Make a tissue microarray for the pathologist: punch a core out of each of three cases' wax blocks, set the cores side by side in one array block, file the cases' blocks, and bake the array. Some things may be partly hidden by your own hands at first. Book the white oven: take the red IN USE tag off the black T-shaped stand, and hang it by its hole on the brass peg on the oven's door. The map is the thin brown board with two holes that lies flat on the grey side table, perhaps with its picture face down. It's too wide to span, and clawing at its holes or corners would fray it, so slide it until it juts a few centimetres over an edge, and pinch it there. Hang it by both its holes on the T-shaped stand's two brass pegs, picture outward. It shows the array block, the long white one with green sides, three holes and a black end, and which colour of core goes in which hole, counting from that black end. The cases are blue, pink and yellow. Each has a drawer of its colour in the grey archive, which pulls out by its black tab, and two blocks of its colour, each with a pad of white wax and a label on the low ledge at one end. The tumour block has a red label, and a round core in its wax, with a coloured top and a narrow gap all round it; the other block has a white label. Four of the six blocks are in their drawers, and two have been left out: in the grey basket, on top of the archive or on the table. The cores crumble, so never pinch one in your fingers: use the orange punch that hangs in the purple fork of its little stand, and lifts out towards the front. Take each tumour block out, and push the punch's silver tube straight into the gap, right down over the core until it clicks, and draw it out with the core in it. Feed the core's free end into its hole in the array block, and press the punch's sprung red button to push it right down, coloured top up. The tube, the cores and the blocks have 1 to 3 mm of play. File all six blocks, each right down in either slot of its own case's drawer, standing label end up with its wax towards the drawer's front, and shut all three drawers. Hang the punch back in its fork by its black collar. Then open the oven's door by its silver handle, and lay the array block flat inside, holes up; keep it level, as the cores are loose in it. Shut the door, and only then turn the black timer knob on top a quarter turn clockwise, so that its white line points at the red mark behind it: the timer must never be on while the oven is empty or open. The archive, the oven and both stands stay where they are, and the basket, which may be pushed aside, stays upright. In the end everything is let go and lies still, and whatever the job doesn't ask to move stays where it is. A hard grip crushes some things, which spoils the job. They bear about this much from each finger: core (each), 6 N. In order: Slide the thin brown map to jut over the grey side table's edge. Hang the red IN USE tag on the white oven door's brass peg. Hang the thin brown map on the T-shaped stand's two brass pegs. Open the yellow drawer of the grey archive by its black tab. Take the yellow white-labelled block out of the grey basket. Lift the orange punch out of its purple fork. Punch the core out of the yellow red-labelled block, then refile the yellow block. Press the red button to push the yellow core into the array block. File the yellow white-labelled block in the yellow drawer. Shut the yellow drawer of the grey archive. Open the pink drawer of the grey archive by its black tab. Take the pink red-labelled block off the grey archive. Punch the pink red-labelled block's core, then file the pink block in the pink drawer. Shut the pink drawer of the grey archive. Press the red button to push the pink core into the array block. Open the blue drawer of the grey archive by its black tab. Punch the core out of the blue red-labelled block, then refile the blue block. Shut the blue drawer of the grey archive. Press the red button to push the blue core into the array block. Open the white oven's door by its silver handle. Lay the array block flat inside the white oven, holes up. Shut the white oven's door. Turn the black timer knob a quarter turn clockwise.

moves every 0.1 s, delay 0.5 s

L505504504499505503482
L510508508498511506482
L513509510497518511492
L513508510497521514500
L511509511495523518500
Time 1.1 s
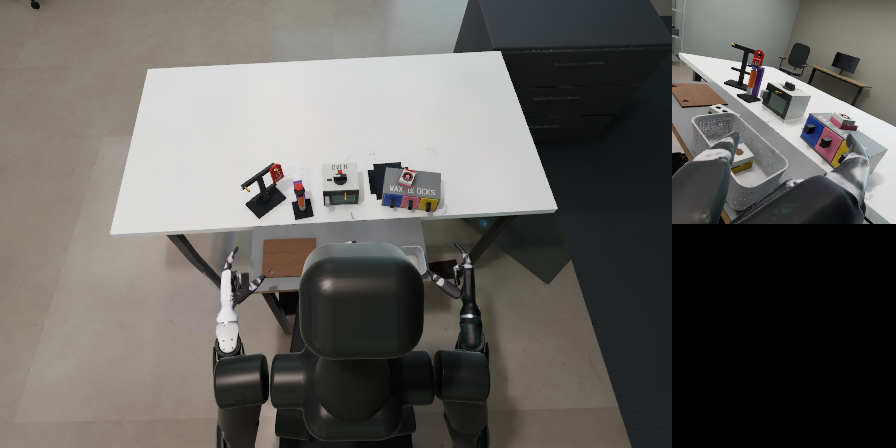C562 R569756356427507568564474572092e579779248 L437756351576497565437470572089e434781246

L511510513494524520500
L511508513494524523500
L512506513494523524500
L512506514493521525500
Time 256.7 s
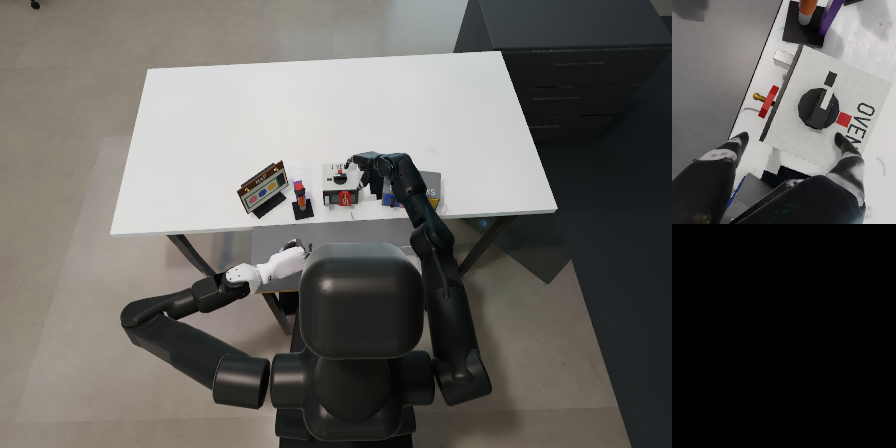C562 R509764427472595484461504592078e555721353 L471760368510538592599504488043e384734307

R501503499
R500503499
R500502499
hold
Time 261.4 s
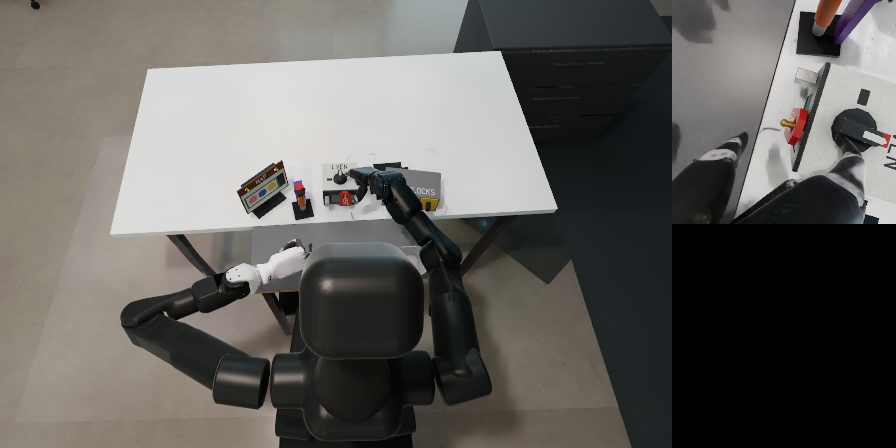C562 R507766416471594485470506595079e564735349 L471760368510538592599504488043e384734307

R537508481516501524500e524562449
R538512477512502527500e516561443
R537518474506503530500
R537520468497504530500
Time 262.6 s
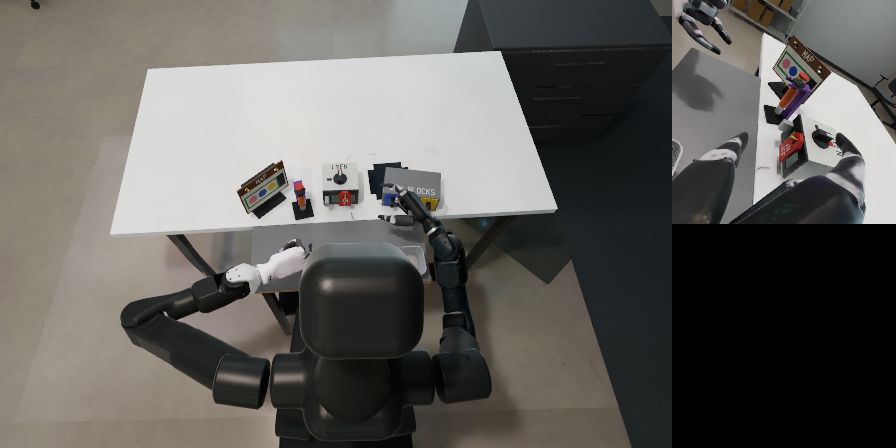C562 R531746394407532520505457590079e579775309 L471760368510538592599504488044e384734307

R505506495497503502500
R499505500
R503504502
R505504502
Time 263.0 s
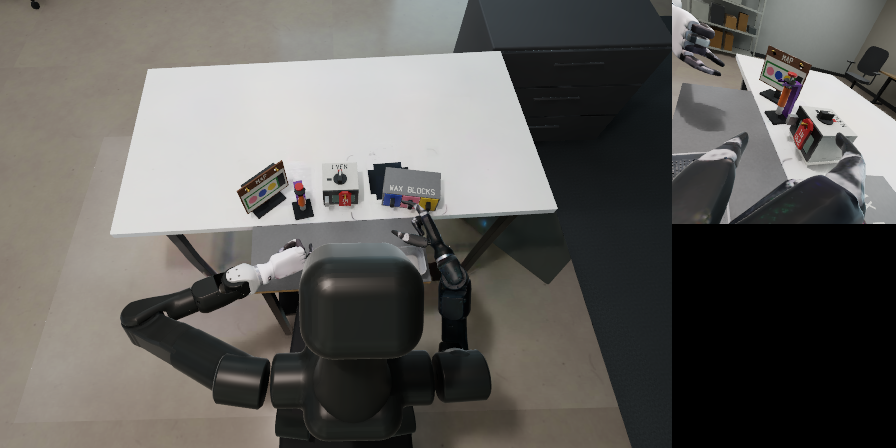C562 R542749383409521535530474592079e574782293 L471760368510538592599504488044e384734307

R505504503499502498500
R504503502
R503502501
hold
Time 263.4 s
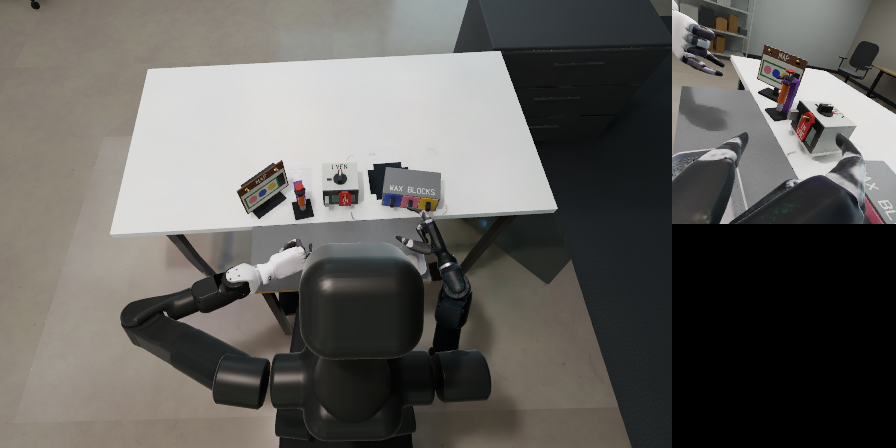C562 R544750380409519538534478591079e567784290 L471760368510538592599504488044e384734307

hold
hold
hold
hold
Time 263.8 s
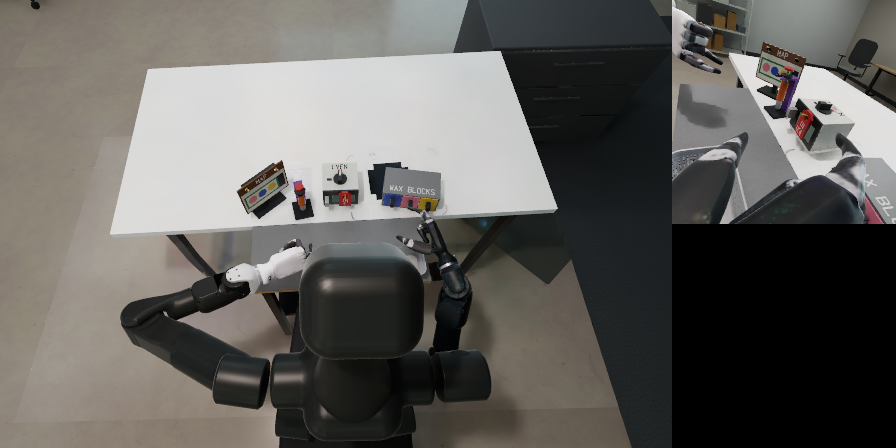C562 R544750380410520539534477591079e567784290 L471760368510538592599504488044e384734307

hold
hold
hold
hold
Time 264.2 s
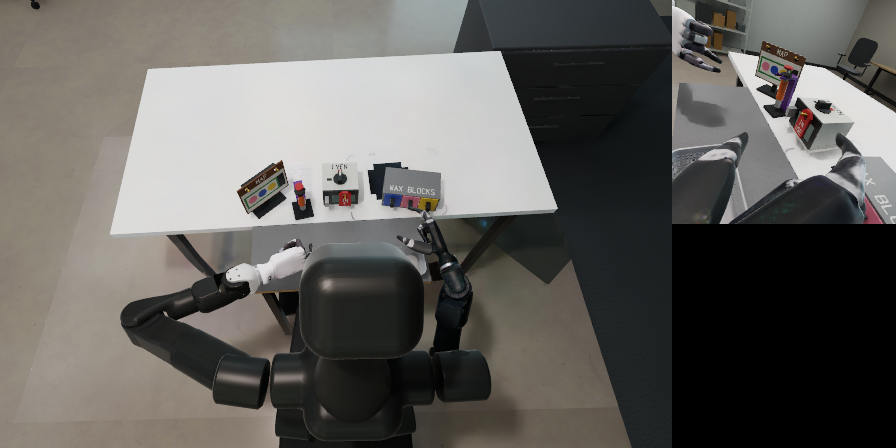C562 R545750380410520539535477591079e567784290 L471760368510538592599504488044e384734307

hold
hold
hold
hold
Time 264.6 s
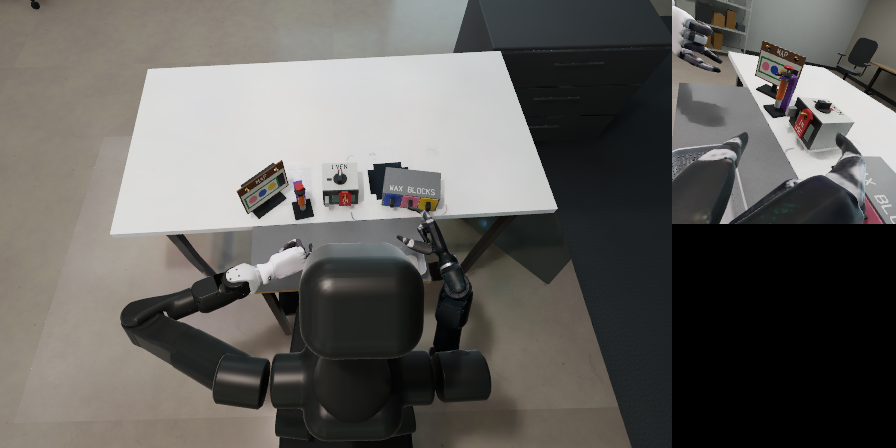C562 R545750380410520539535477591079e567784290 L471760368510538592599504488044e384734307

hold
hold
hold
hold
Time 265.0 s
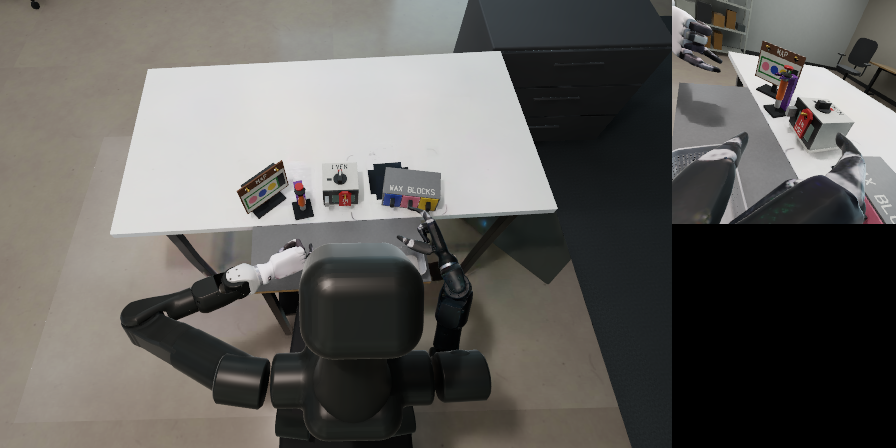C562 R545750380410520539535477591079e567784290 L471760368510538592599504488044e384734307

done
